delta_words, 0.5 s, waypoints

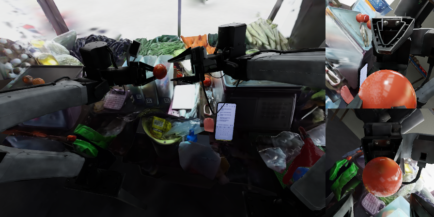R 14 274 384, -99 9 -6, -11 -69 71, 58. L -33 281 382, 98 9 15, 17 -71 -68, 21. Camera 651, -6 77 64, 100 7 0

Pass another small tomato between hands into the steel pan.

R left 40 down 1 near 3 tipaway 0 close 5 L down 1 tipaway 0 close 2
